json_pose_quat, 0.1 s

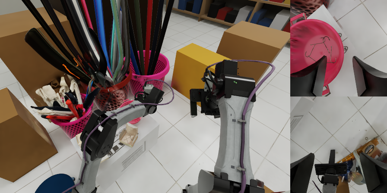R 271 -266 313, 48 -2 -88, -3 -100 1, 87. L 471 -9 112, 77 21 -60, 14 -98 -16, 48. Camera -96 -39 796, 69 3 -72, 3 -100 0
{"right": {"position": [0.271, -0.266, 0.313], "rotation": [0.007, 0.968, -0.012, 0.249], "gripper": 0.087}, "left": {"position": [0.471, -0.009, 0.112], "rotation": [0.104, -0.894, -0.026, -0.436], "gripper": 0.048}}

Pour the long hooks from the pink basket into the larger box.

{"left": {"position": [0.473, -0.009, 0.110], "rotation": [0.104, -0.894, -0.026, -0.435]}}
